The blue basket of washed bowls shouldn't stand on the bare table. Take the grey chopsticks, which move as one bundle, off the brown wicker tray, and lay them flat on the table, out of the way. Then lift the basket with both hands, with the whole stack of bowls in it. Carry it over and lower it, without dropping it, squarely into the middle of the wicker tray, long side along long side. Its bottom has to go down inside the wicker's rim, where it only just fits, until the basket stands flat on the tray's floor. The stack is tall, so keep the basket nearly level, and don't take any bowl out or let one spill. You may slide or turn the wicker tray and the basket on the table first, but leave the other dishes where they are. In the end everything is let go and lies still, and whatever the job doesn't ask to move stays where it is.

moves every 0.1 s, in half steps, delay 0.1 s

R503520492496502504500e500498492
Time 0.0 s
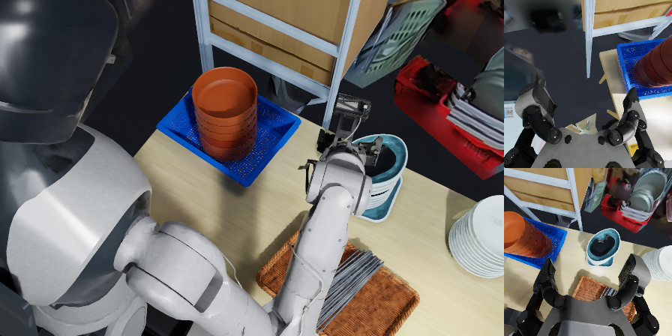C562 R552728394525557579596498471121e511741289 L405755484560556557570498428121e357753378

R511572466482510516500e497490469
R521638428465522530500e498478442
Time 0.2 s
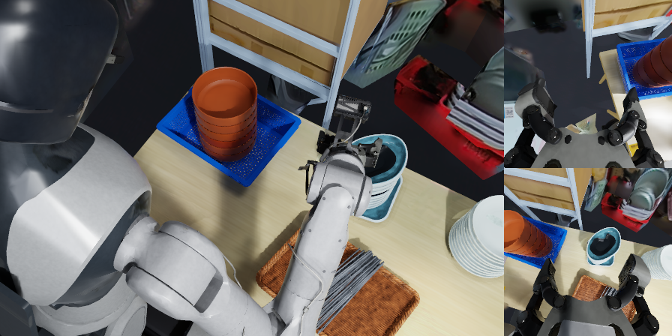C562 R553734392524561575595501469121e511740286 L405755484560556557570498428121e357753378

R521686385449532540500e498464419
R513708344439538544500e500450412
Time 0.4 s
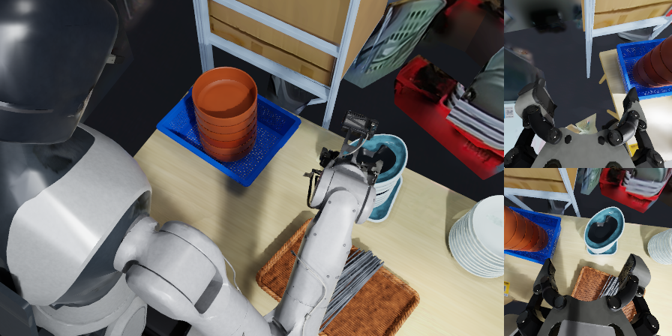C562 R555751382522576562590509457121e510737279 L405755484560556557570498428121e357753378

R503700315435542543500e504438414
R495676301434542538500e507432425
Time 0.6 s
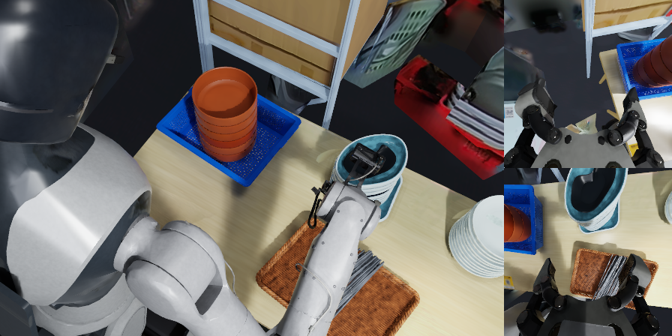C562 R555772364517590541581511442121e510732271 L405755484560556557570498428121e357753378

R489636312439538530500e510434442
R488594344452530520500e510446459
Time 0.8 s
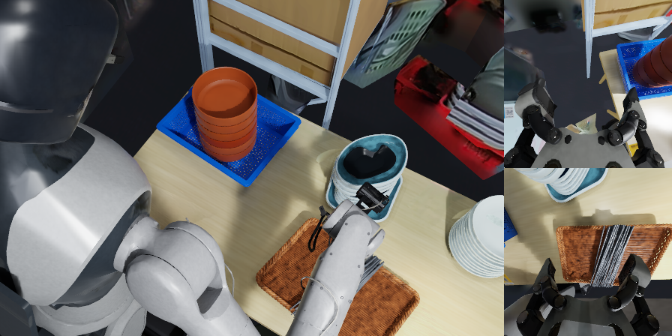C562 R554786345510598518570506429121e511726265 L405755484560556557570498428121e357753378

R491552401470518513500e507464476
R496520456486506506500e504484490
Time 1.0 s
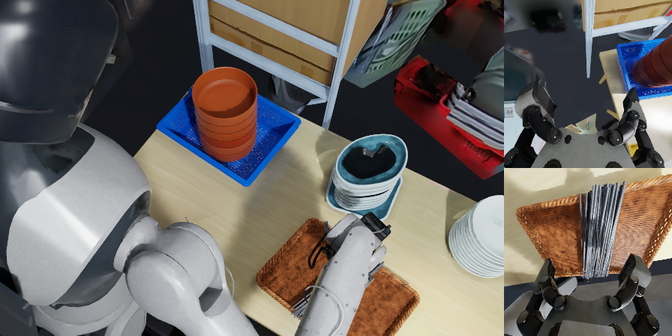C562 R553792334506600506565501424121e512722262 L405755484560556557570498428121e357753378

R500504489
hold
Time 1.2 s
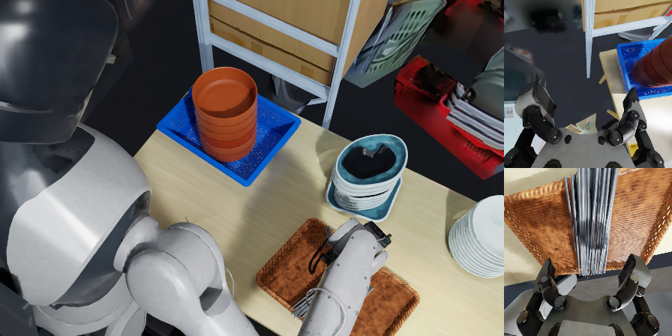C562 R553793333505600505564500424121e512721262 L405755484560556557570498428121e357753378

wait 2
R506516500
R511530503
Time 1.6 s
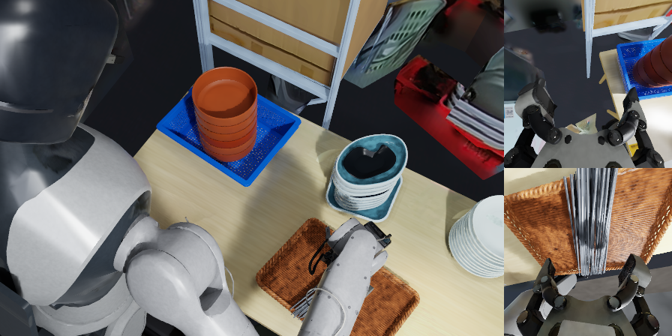C562 R553794333505600505565500424121e512722262 L405755484560556557570498428121e357753378

R510538504500498500500e521482507
R507540504e524476504
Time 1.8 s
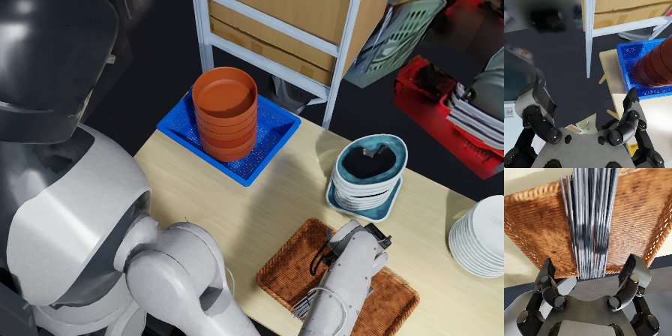C562 R554798334505600506565501424121e514721263 L405755484560556557570498428121e357753378

R506536494
R503534497
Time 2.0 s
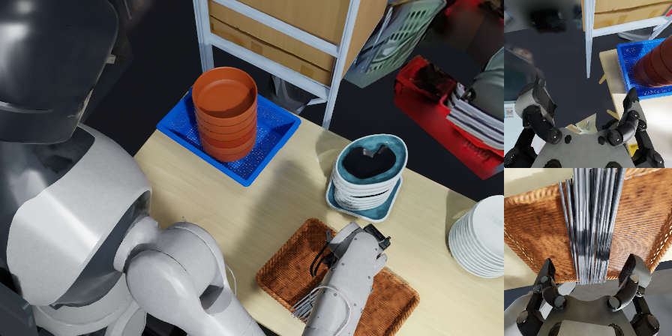C562 R555802333505600505565500424121e515719264 L405755484560556557570498428121e357753378

R503524503
R500516503e513488504
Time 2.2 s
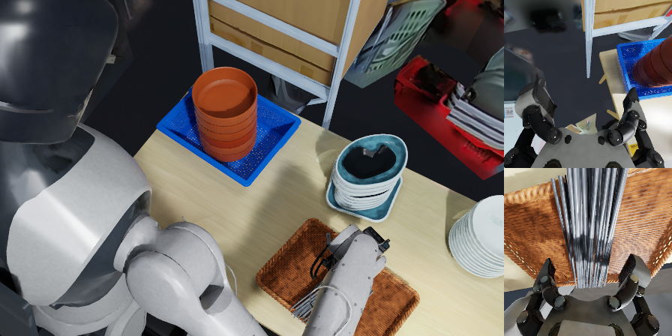C562 R555804333505600504565500424121e516719264 L405755484560556557570498428121e357753378

R500508503500500500460e511484500
R501502496499498499460
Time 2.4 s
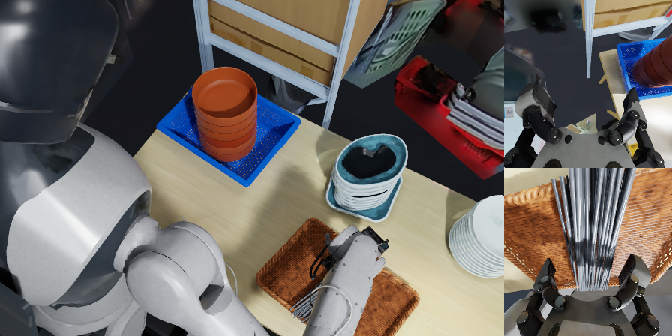C562 R555805334505600505565500424109e517719265 L405755484560556557570498428121e357753378

R501500499500500500460
R500500500500500500460
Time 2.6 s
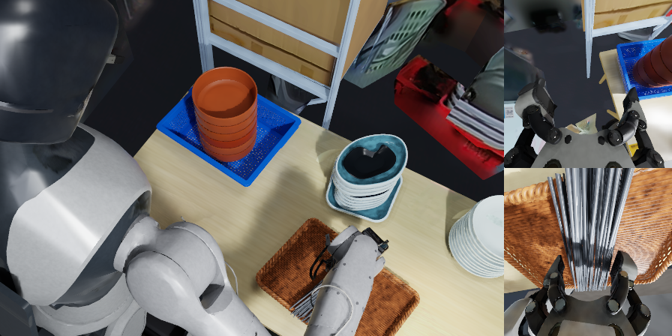C562 R555805333506600504565500424085e517718265 L405755484560556557570498428121e357753378

R499500501500500500460
R501500501500500500460
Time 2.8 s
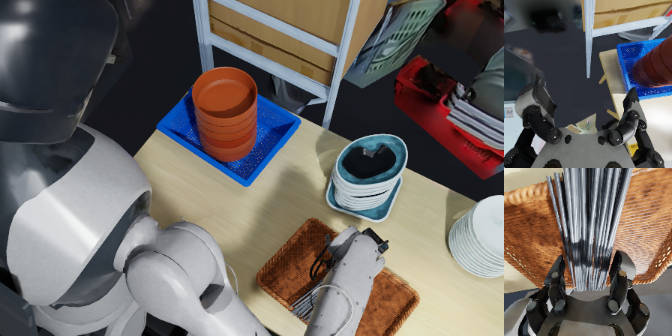C562 R555805333506600504565500424085e517718265 L405755484560556557570498428121e357753378

R500500500500500500460
R500496500
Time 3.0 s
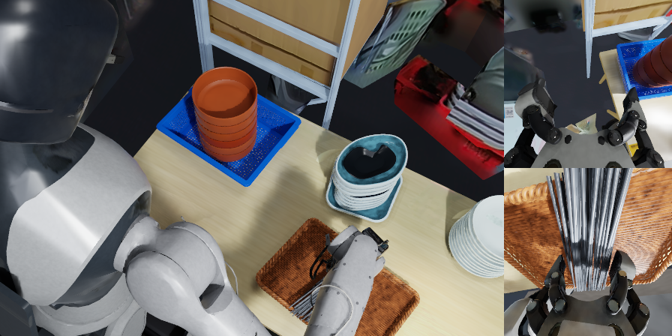C562 R555805334506600504565500424085e517718265 L405755484560556557570498428121e357753378

R500492500
R500478500
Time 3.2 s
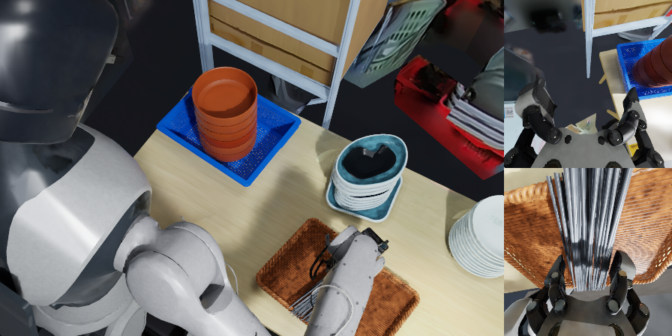C562 R555805333505600504565500424085e517718264 L405755484560556557570498428121e357753378

R501464501
R503458503e514464491
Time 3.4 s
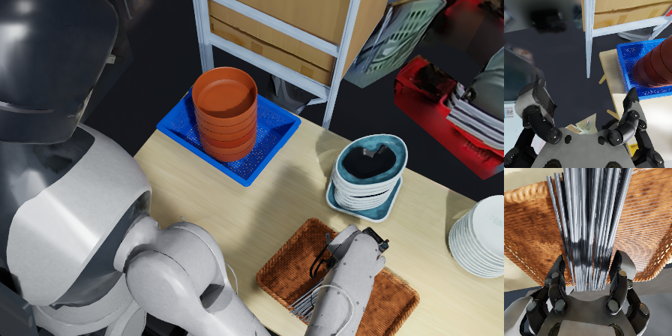C562 R555802333505600504565500424085e518716264 L405755484560556557570498428121e357753378

R503458503e514460491
R504474499
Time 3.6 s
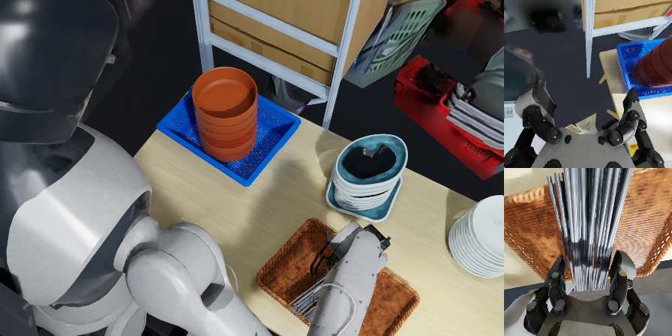C562 R555798334505600505565500424085e519713263 L405755484560556557570498428121e357753378

R501492499
hold
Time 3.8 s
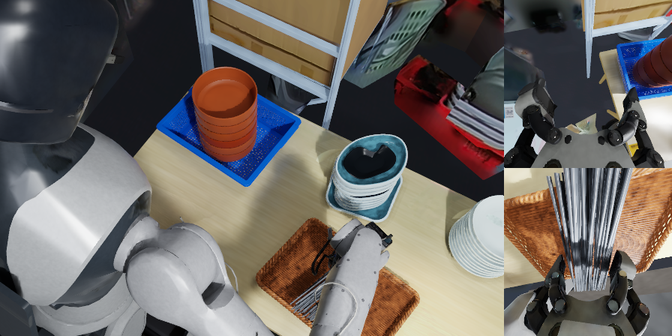C562 R555797333506600504565500424085e519712263 L405755484560556557570498428121e357753378

hold
hold
